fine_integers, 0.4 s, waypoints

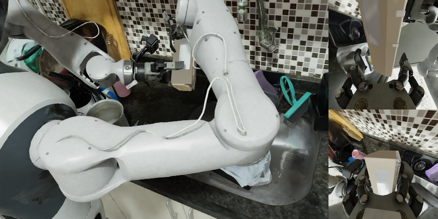R 526 -150 264, 50 54 -67, 47 -82 -32, 80. L 438 -175 206, 52 -83 -19, -38 -42 82, 95. Camera -140 -598 731, 54 50 -68, 51 -83 -21
52615,-15008,26417,-24590,-4758,-8875,8020,43758,-17457,20567,18359,-132,8130,9547

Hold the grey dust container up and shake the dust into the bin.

52591,-15047,26428,-24660,-4714,-8906,3916,43757,-17442,20577,18369,-140,8145,2318
